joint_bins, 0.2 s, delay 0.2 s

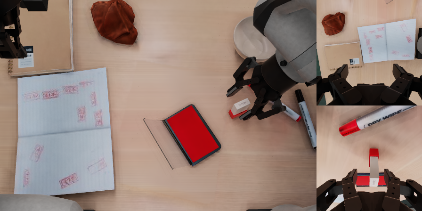R joints 22 6 -19 -159 53 136 -27, 290 -154 55, -24 52 -82, -90 -44 -2, 51. L joints -1 -41 1 -154 0 113 45, 329 253 323, 1 0 -100, -100 1 -1, 85. Camera -13 29 940, 32 0 -95, 0 -100 0

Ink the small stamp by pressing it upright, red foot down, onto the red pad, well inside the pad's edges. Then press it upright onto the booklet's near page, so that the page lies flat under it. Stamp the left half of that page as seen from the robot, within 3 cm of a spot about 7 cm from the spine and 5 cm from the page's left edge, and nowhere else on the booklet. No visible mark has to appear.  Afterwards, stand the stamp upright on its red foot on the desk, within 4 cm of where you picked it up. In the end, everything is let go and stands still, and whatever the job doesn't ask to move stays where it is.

128 127 128 128 128 128 128 152 128 128 128 128 128 128 128 255
